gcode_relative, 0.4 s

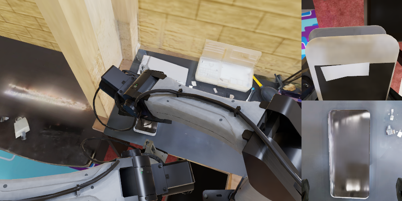R 259 16 86, 34 -8 -94, -21 -98 1, 98. L 35 38 85, 0 0 -100, -41 -91 0, 60. Camera 0 15 703, 42 -1 -91, -2 -100 0

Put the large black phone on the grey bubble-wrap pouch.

T1 G91 G1 X0.0 Y0.3 Z0.2
T2 G91 G1 X0.0 Y0.0 Z0.0 A0.0 B0.0 C0.0 S19.6
